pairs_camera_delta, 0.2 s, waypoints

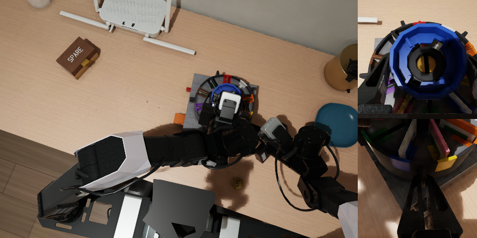R 190 25 848, -62 -48 62, 70 -70 16, 6. L 120 -48 814, 22 -71 67, 97 25 -6, 79. Camera 929, 0 -22 -98

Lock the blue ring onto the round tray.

R: position x=+0 y=+0 z=+0 rotation rx=+0.0 ry=+0.1 rz=-0.1 grip=-6 | L: position x=-1 y=+1 z=+8 rotation rx=-4.2 ry=-1.8 rz=+0.3 grip=-41
